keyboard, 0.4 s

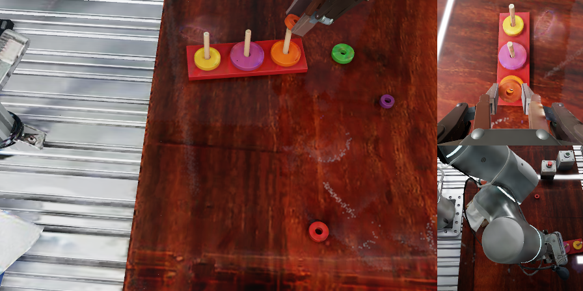R 115 470 441, -46 88 -13, -11 9 99, 30. Camera 557, 0 89 45, 100 -1 0

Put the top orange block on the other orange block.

> a3 f4 s1 x30
